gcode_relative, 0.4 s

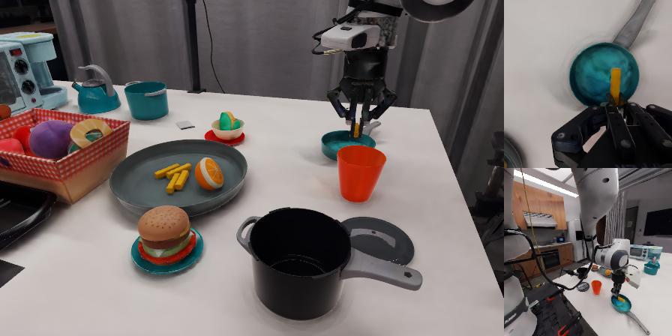R 455 -156 62, -1 -1 -100, -98 -18 1, 12. Camera 387 499 339, 37 -78 -50, -91 -41 -2

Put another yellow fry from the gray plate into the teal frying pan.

G91 G1 X-4.4 Y-0.3 Z-16.4 A0.0 B0.0 C0.0 S0.0
